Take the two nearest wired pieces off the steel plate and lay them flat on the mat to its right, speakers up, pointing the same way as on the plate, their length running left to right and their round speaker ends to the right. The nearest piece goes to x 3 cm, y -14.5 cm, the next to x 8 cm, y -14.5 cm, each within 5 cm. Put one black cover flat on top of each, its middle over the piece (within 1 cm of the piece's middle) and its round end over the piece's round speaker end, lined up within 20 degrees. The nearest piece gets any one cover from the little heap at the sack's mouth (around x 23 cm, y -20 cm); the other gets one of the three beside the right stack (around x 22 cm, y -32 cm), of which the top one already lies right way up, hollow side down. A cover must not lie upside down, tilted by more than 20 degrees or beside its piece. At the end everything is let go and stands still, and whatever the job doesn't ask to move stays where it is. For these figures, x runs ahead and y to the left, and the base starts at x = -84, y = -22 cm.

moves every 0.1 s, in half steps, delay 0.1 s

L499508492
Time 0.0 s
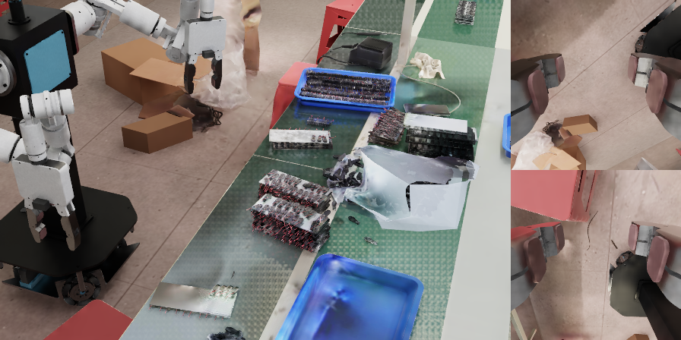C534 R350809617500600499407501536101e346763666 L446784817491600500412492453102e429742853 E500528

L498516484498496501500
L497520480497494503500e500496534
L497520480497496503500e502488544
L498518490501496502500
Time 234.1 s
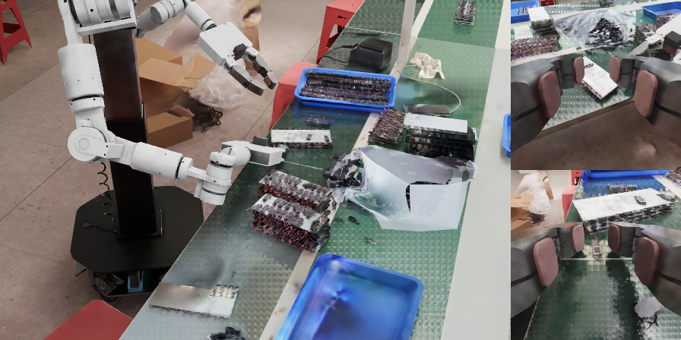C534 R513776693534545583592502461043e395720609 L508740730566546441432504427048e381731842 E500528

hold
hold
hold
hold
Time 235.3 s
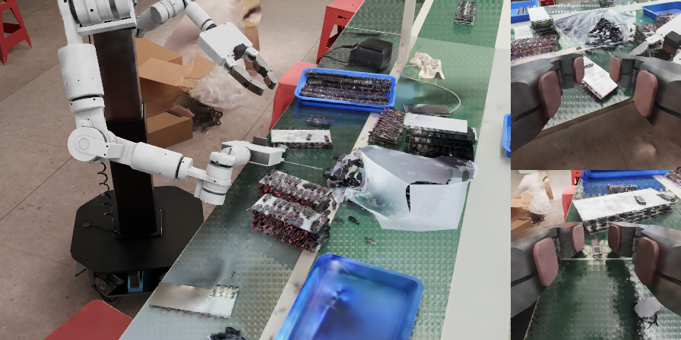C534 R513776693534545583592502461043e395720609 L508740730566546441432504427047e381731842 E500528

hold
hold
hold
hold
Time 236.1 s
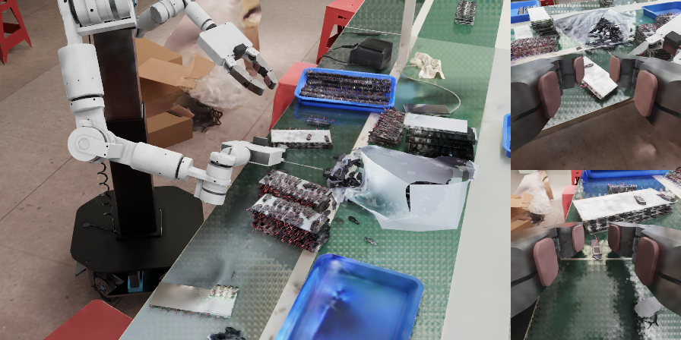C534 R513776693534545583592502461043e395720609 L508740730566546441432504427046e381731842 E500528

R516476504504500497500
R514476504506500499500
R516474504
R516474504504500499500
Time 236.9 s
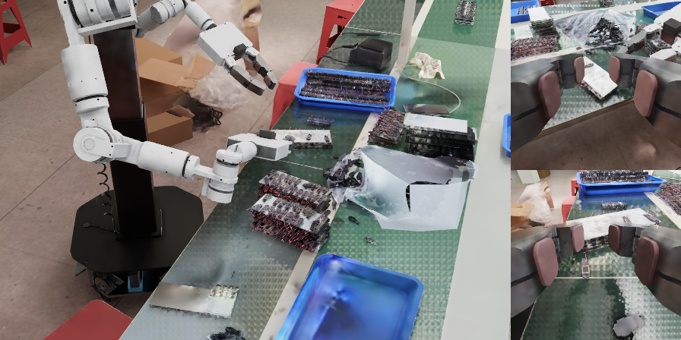C534 R519767694535539585592502461043e400720610 L508740730566546441432504427046e381731842 E500528

R525488511506500497500
R525488511506502497500
R525488511
R515492506
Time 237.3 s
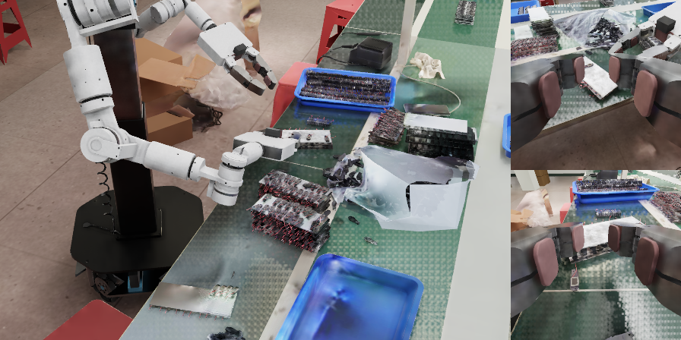C534 R524765696537535586592502460043e404721613 L508740730566546441432504427046e381731842 E500528

R517496506504500499500
R523498511506500497500
R529496512506500497500
R527498511
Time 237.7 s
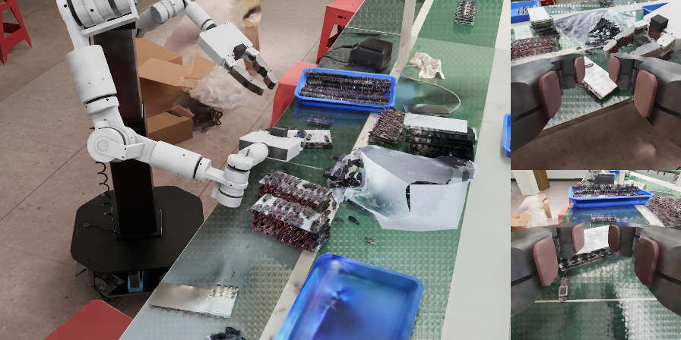C534 R529764697538532587592502460043e408722615 L508740730566546441432504427045e381731842 E500528

R525498511504500499500
R523496509504500499500
R521498509504502499500
R513498506
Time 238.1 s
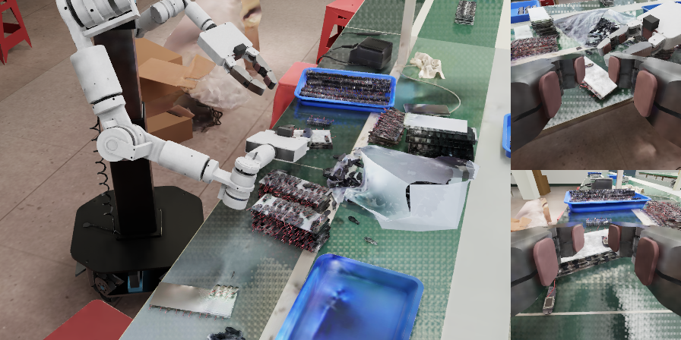C534 R534764699538529588592502460043e413722618 L508740730566546441432504427045e381731842 E500528

R507502507
R511504509502500498500
R511504509
R509504509504500501500
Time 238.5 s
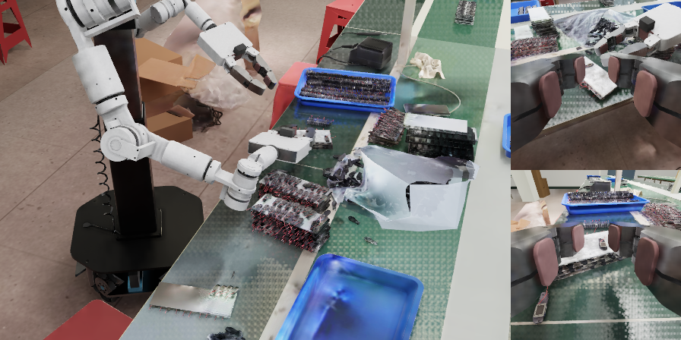C534 R536764701539527588591502459043e415722620 L508740730566546441432504427045e381731842 E500528

R509504507
R509504507
R507504507502500498500
R507502507
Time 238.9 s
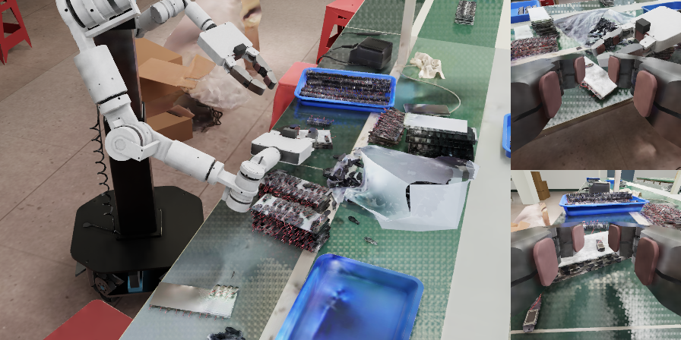C534 R538766702539526588591502459043e417722621 L508740730566546441432504427045e381731842 E500528

R505502507
R505502505
R503502504
R505502505502500498500
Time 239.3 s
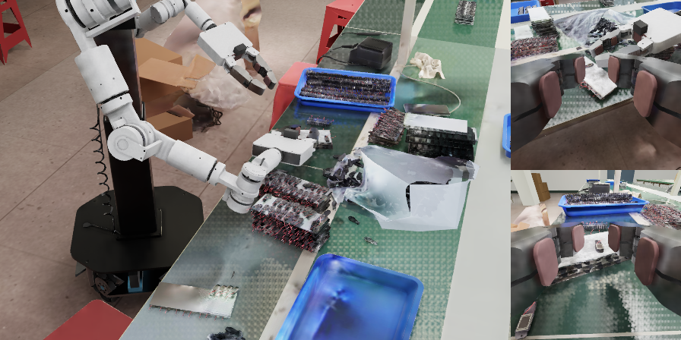C534 R539766703539525589591502459043e419722622 L508740730566546441432504427046e381731842 E500528

R503502504
R504502502
R504500502
R504500502
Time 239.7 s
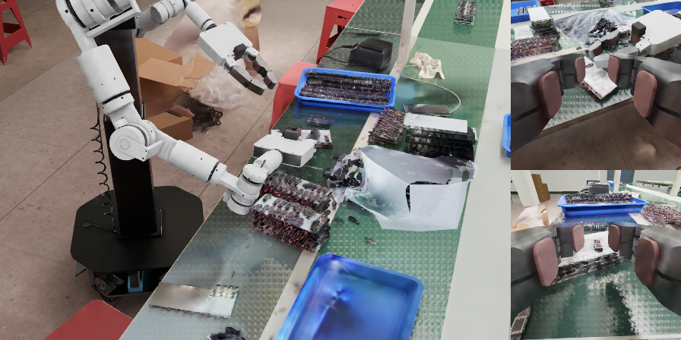C534 R540767704539524589591502459043e420722623 L508740730566546441432504427046e381731842 E500528

R503500504
R503502504
R503502504502500500500
R504500502
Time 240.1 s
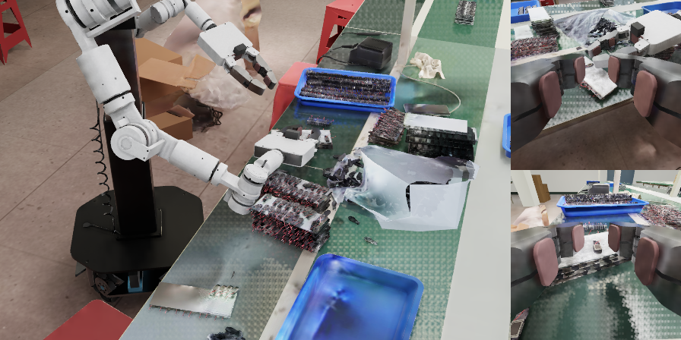C534 R540767704539524589591502459043e420722624 L508740730566546441432504427046e381731842 E500528

R504502502
R506500503
R503500504
hold
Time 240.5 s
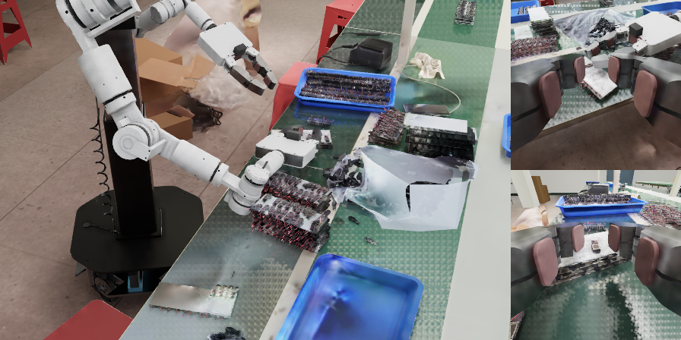C534 R541767704539523589591502459043e421722624 L508740730566546441432504427046e381731842 E500528

hold
hold
hold
hold
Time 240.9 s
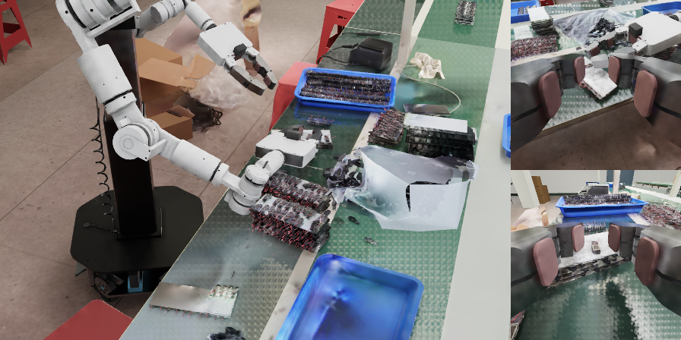C534 R541767705539523589591502459043e421722624 L508740730566546441432504427047e381731842 E500528

hold
hold
hold
hold
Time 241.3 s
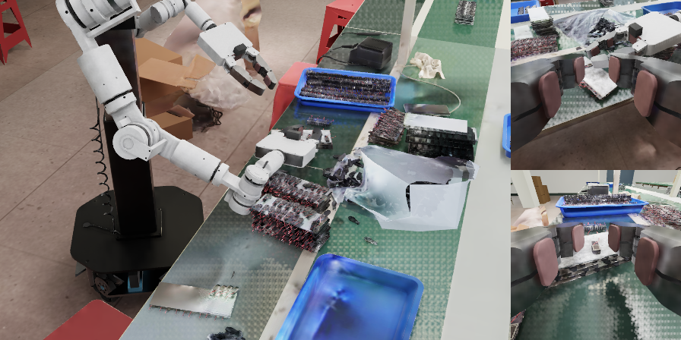C534 R541767705539523589591502459043e421722624 L508740730566546441432504427047e381731842 E500528

hold
hold
hold
hold
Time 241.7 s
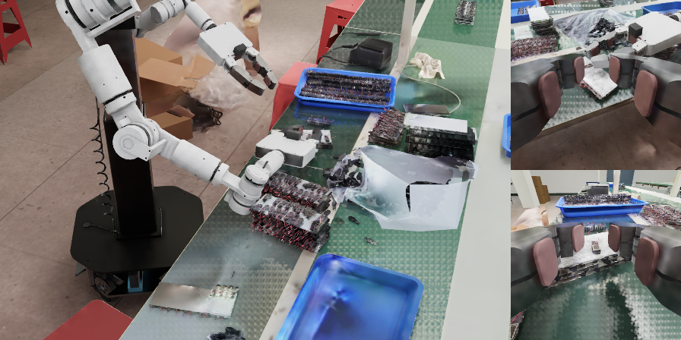C534 R541767705539523589591502459043e421722624 L508740730566546441432504427047e381731842 E500528

hold
hold
hold
hold
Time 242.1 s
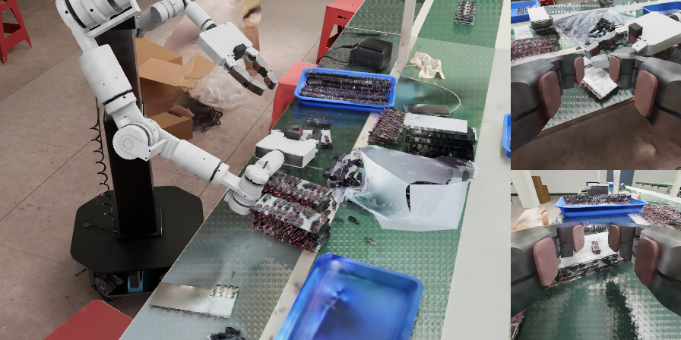C534 R541767705539523589591502459043e421722624 L508740730566546441432504427048e381731842 E500528

hold
hold
hold
hold
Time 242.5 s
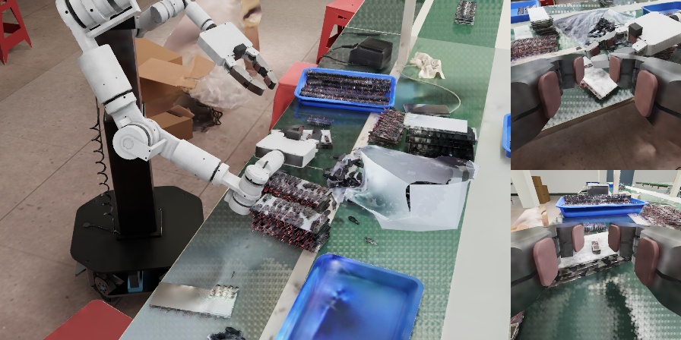C534 R541767705539523589591502459043e421722624 L508740730566546441432504427048e381731842 E500528

hold
hold
hold
hold
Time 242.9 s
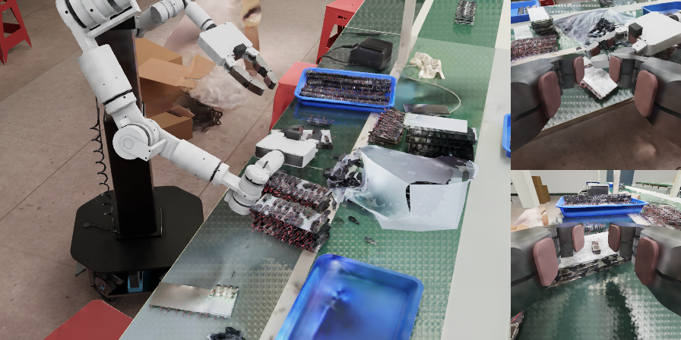C534 R541767705539523589591502459043e421722624 L508740730566546441432504427047e381731842 E500528

hold
hold
hold
hold
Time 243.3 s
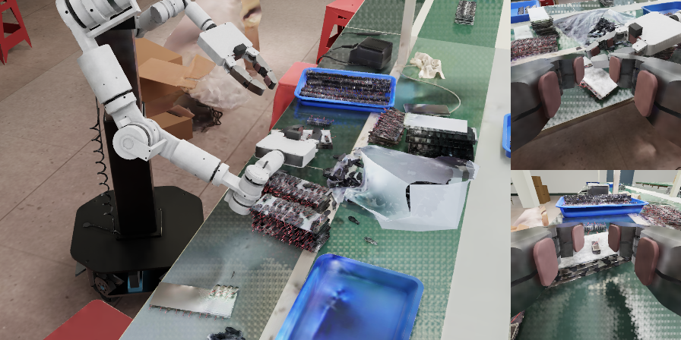C534 R541767705539523589591502459043e421722624 L508740730566546441432504427047e381731842 E500528

hold
hold
hold
hold
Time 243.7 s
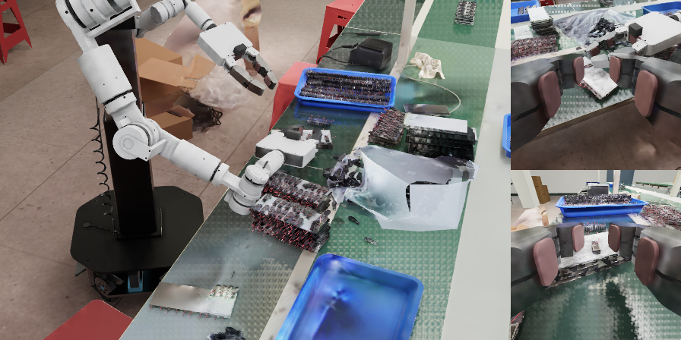C534 R541767705539523589591502459043e421722624 L508740730566546441432504427047e381731842 E500528

hold
hold
hold
hold
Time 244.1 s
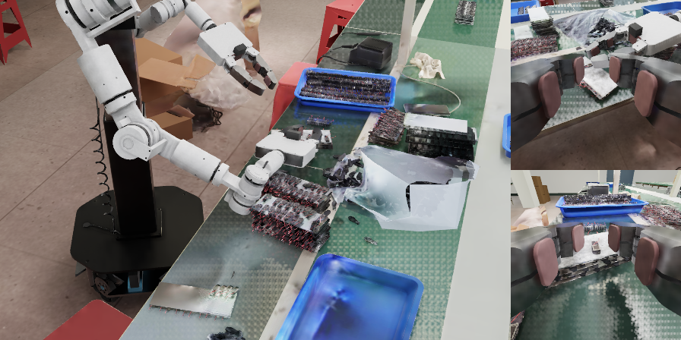C534 R541767705539523589591502459043e421722624 L508740730566546441432504427047e381731842 E500528

hold
hold
hold
hold
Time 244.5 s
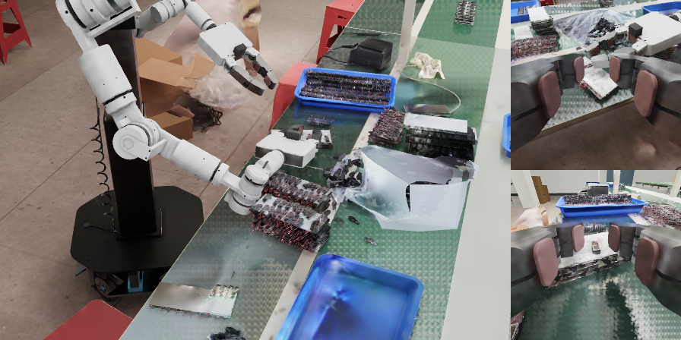C534 R541767705539523589591502459043e421722624 L508740730566546441432504427048e381731842 E500528

hold
hold
hold
hold
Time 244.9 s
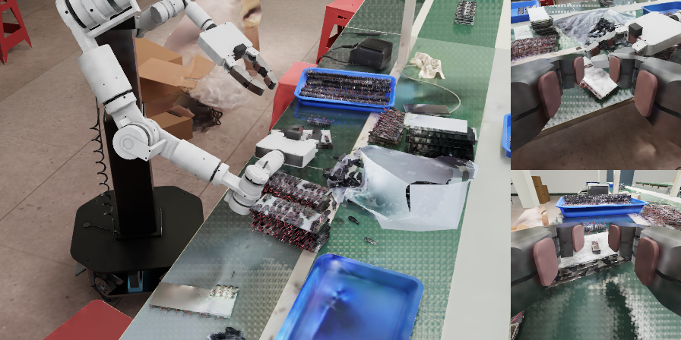C534 R541767705539523589591502459043e421722624 L508740730566546441432504427046e381731842 E500528

hold
hold
hold
hold
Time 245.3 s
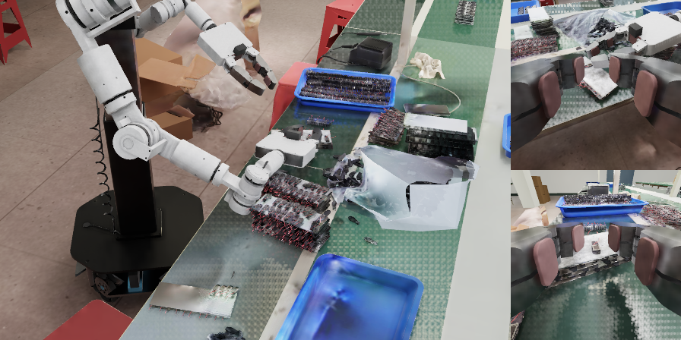C534 R541767705539523589591502459043e421722624 L508740730566546441432504427046e381731842 E500528

hold
hold
hold
hold
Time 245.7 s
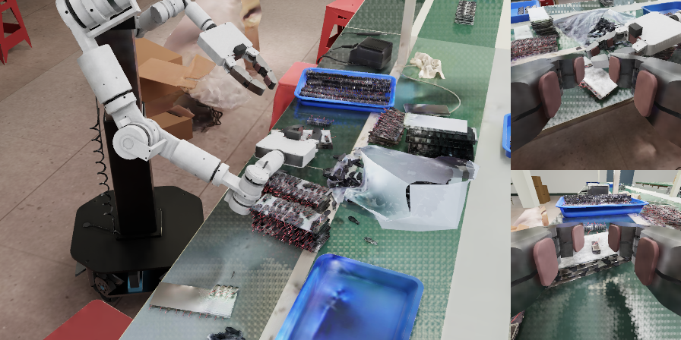C534 R541767705539523589591502459043e421722624 L508740730566546441432504427046e381731842 E500528

hold
hold
hold
hold
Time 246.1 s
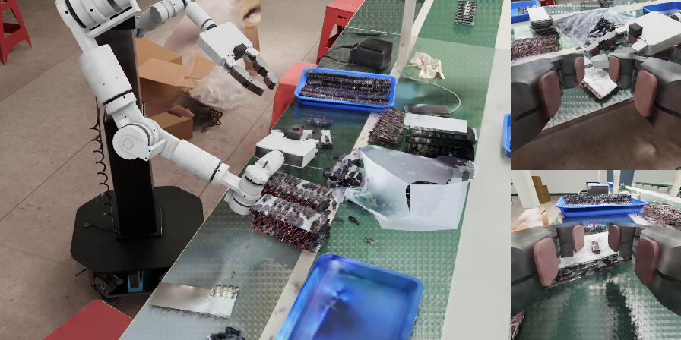C534 R541767705539523589591502459043e421722624 L508740730566546441432504427046e381731842 E500528

hold
hold
hold
hold
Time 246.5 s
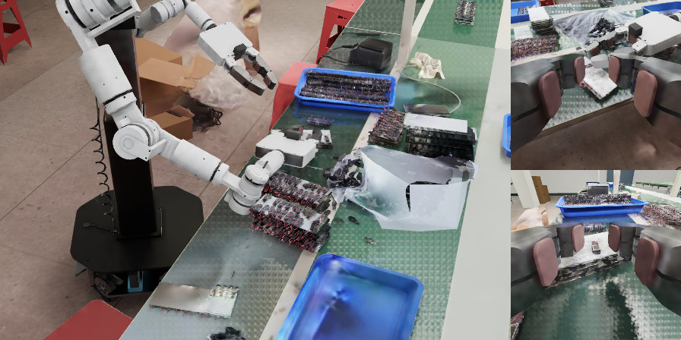C534 R541767705539523589591502459043e421722624 L508740730566546441432504427045e381731842 E500528

hold
hold
hold
hold
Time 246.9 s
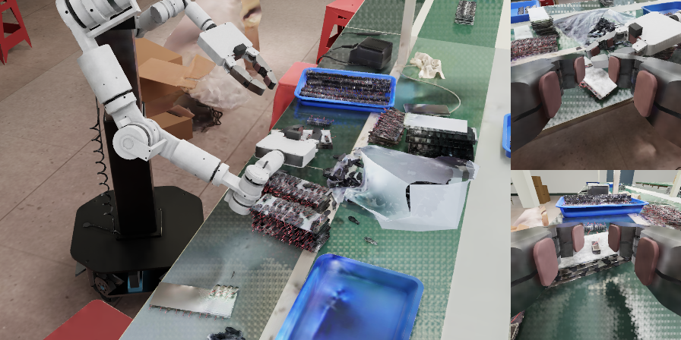C534 R541767705539523589591502459043e421722624 L508740730566546441432504427045e381731842 E500528

hold
hold
hold
hold
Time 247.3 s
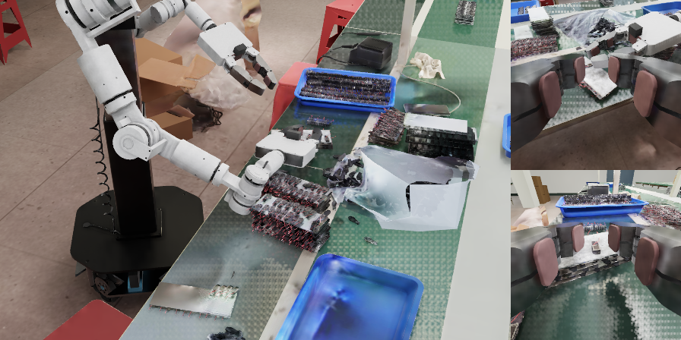C534 R541767705539523589591502459043e421722624 L508740730566546441432504427045e381731842 E500528

hold
hold
hold
hold
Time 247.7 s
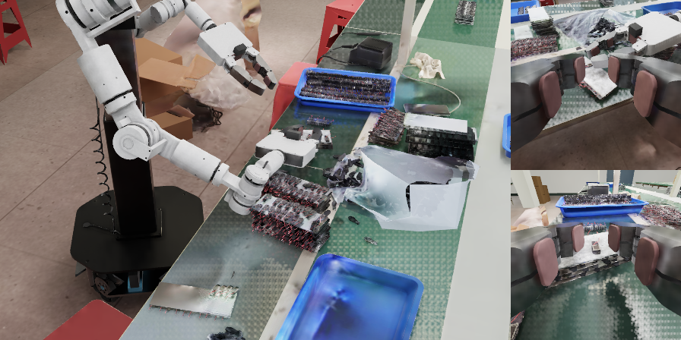C534 R541767705539523589591502459043e421722624 L508740730566546441432504427045e381731842 E500528

hold
hold
hold
hold
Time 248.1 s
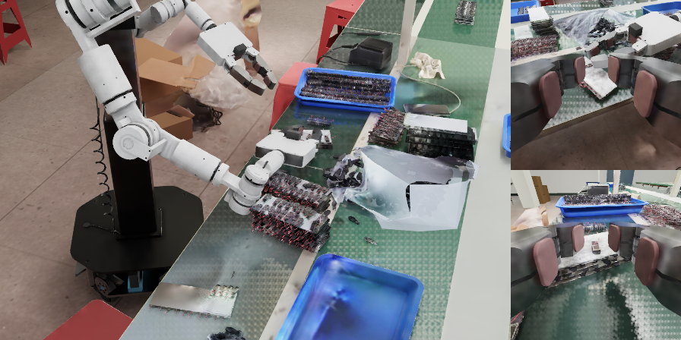C534 R541767705539523589591502459043e421722624 L508740730566546441432504427045e381731842 E500528

hold
hold
hold
hold
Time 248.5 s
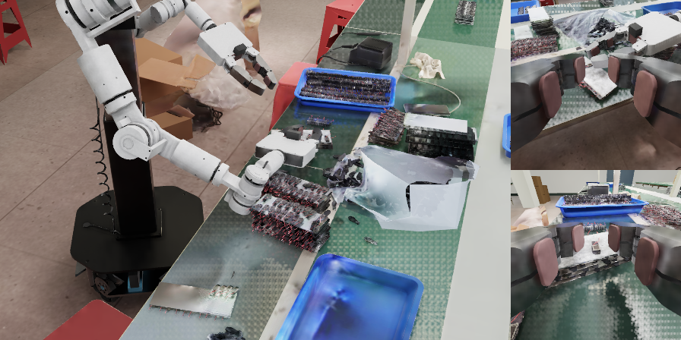C534 R541767705539523589591502459043e421722624 L508740730566546441432504427046e381731842 E500528

hold
hold
hold
hold
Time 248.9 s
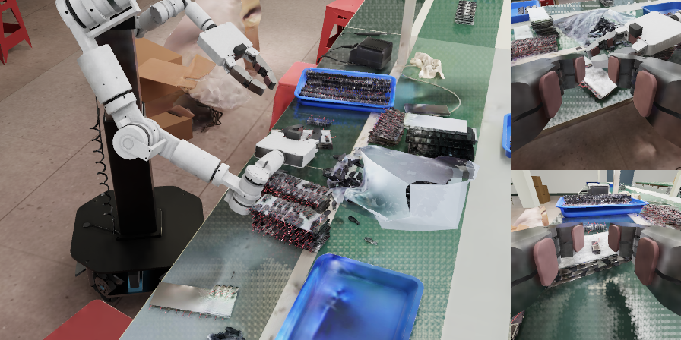C534 R541767705539523589591502459043e421722624 L508740730566546441432504427046e381731842 E500528

hold
hold
hold
hold
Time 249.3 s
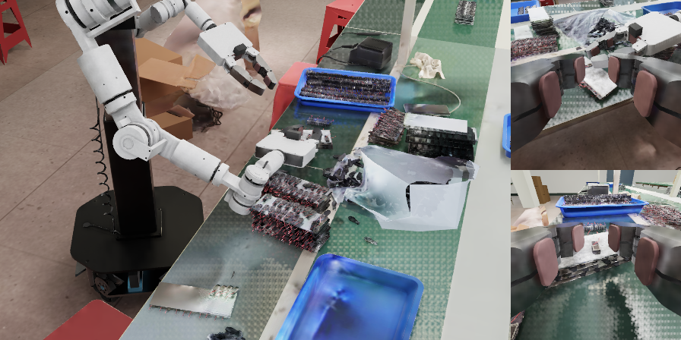C534 R541767705539523589591502459043e421722624 L508740730566546441432504427046e381731842 E500528

hold
hold
hold
hold
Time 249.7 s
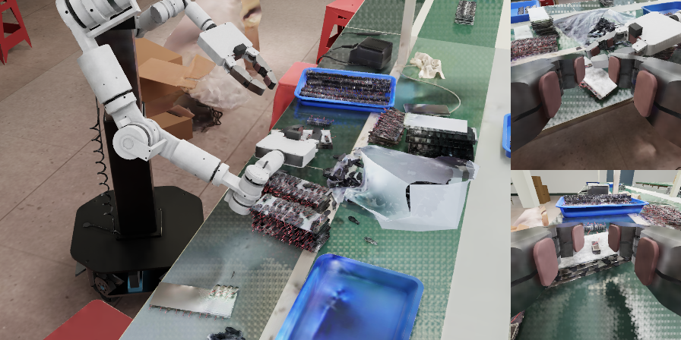C534 R541767705539523589591502459043e421722624 L508740730566546441432504427047e381731842 E500528

hold
hold
hold
hold
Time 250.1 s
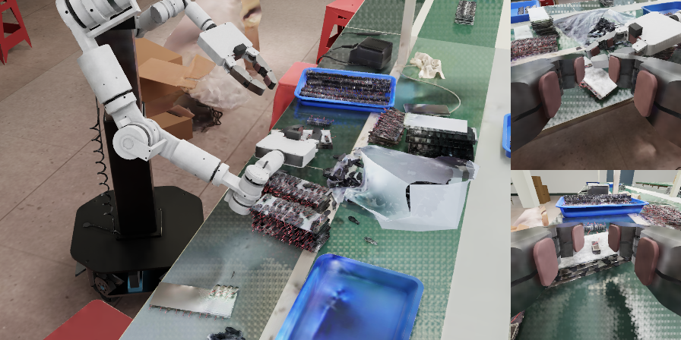C534 R541767705539523589591502459043e421722624 L508740730566546441432504427047e381731842 E500528

hold
hold
hold
hold
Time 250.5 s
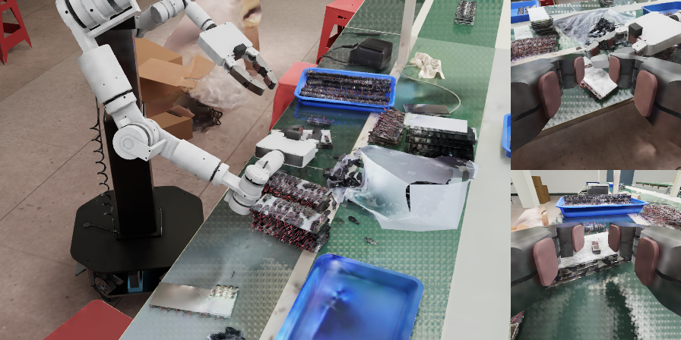C534 R541767705539523589591502459043e421722624 L508740730566546441432504427047e381731842 E500528

hold
hold
hold
hold
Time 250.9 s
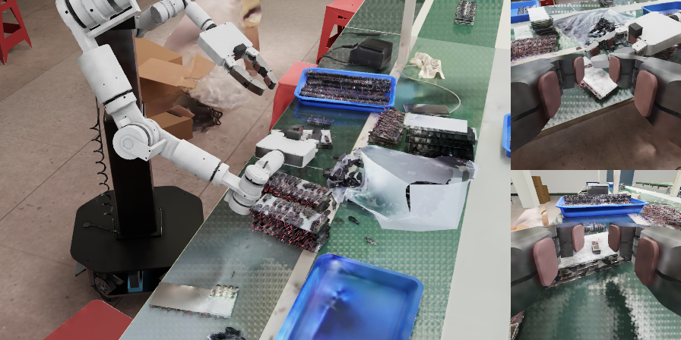C534 R541767705539523589591502459043e421722624 L508740730566546441432504427048e381731842 E500528

hold
hold
hold
hold
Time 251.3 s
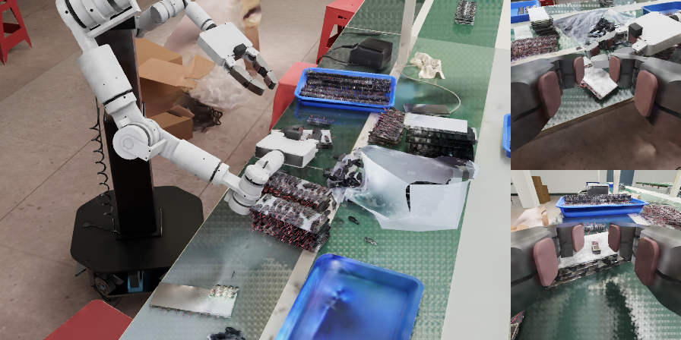C534 R541767705539523589591502459043e421722624 L508740730566546441432504427048e381731842 E500528

hold
hold
hold
hold
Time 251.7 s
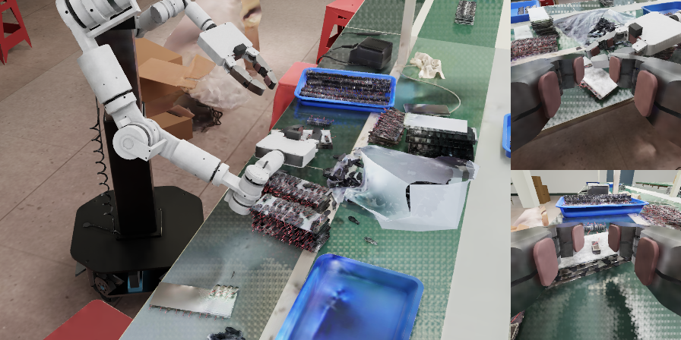C534 R541767705539523589591502459043e422722624 L508740730566546441432504427048e381731842 E500528

R502502502
R503506504
R503506506
R503504506
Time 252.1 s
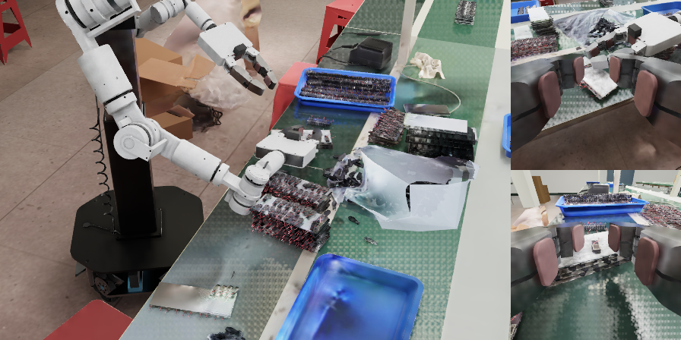C534 R541767705539523589591502459043e422722625 L508740730566546441432504427048e381731842 E500528

R500500500500500500500
R500500500
R500494502
R497490496
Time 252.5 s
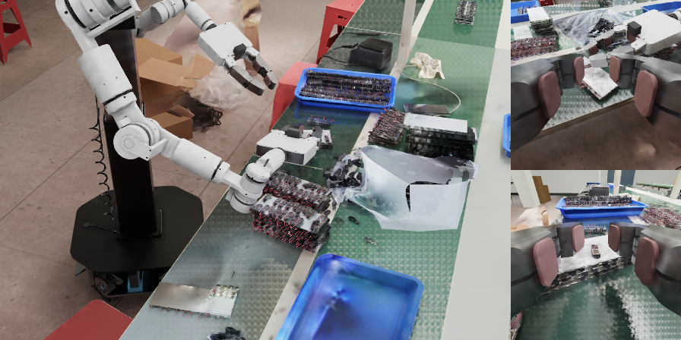C534 R542766706539523589591501460043e422722625 L508740730566546441432504427047e381731842 E500528

R494486487
R490486485
R493492489
R499498496
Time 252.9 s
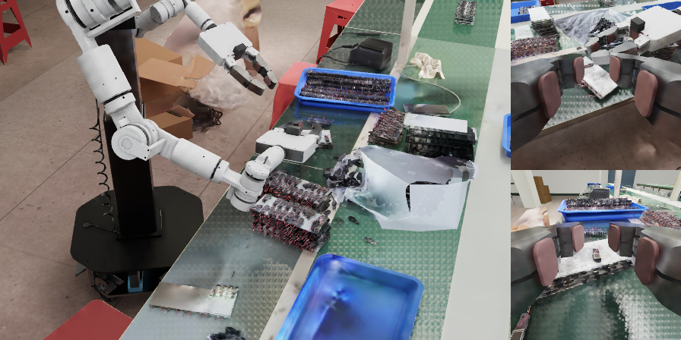C534 R541763705539523589592501460043e421722624 L508740730566546441432504426047e381731842 E500528

hold
hold
hold
hold
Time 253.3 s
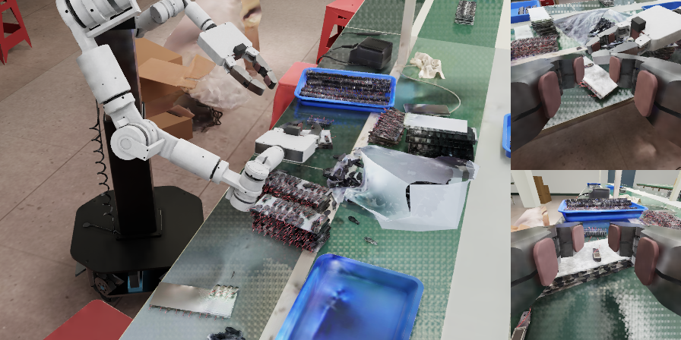C534 R541763705539523589592501460043e420722623 L508740730566546441432504426047e381731842 E500528

hold
hold
hold
hold
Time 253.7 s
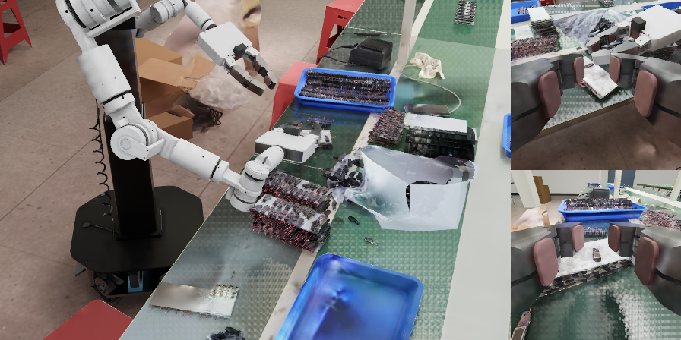C534 R541763705539523589592501460043e420722623 L508740730566546441432504426046e381731842 E500528

hold
hold
hold
hold
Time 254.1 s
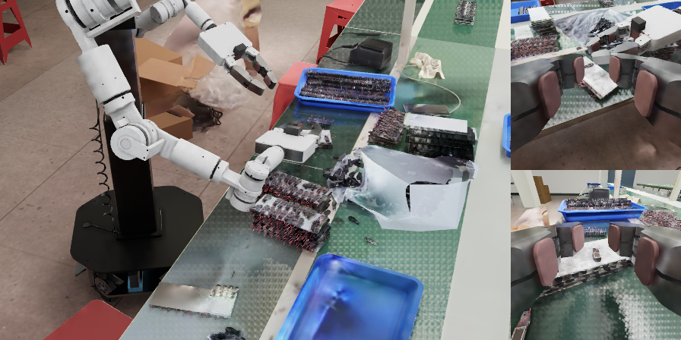C534 R541763705539523589592501460043e420722623 L508740730566546441432504426046e381731842 E500528

hold
hold
hold
hold
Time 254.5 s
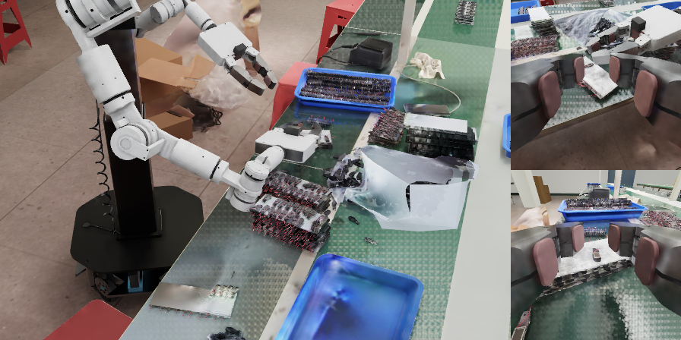C534 R541763705539523589592501460043e420722623 L508740730566546441432504426046e381731842 E500528

hold
hold
hold
hold
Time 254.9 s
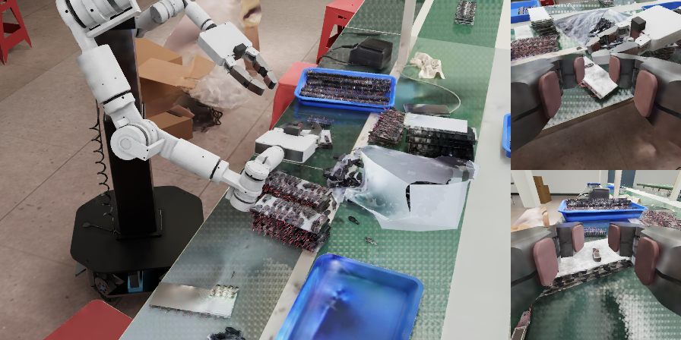C534 R541763705539523589592501460043e420722623 L508740730566546441432504426045e381731842 E500528

hold
hold
hold
hold
